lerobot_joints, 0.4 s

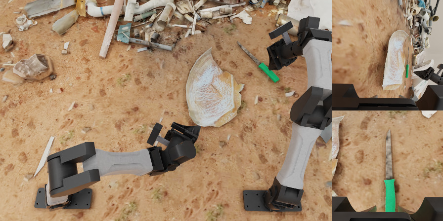R joints -12 145 141 -66 -21 -43, 532 -452 75, 38 28 -88, 57 -82 -1, 44. L joints -73 117 67 11 -44 -109, 236 -107 78, 82 -34 -45, 35 -32 88, 44. Camera -29 -6 910, 39 1 -92, 1 -100 -1
{"right_j1.pos": -11.6, "right_j2.pos": 145.0, "right_j3.pos": 140.8, "right_j4.pos": -65.9, "right_j5.pos": -20.6, "right_j6.pos": -42.6, "right_grip.pos": 59, "left_j1.pos": -73.0, "left_j2.pos": 117.2, "left_j3.pos": 67.2, "left_j4.pos": 11.5, "left_j5.pos": -43.8, "left_j6.pos": -109.4, "left_grip.pos": 59}

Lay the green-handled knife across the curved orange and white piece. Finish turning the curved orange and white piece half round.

{"right_j1.pos": -12.0, "right_j2.pos": 144.4, "right_j3.pos": 140.1, "right_j4.pos": -65.8, "right_j5.pos": -21.0, "right_j6.pos": -43.3, "right_grip.pos": 59, "left_j1.pos": -72.7, "left_j2.pos": 119.1, "left_j3.pos": 65.7, "left_j4.pos": 12.2, "left_j5.pos": -44.6, "left_j6.pos": -108.4, "left_grip.pos": 59}
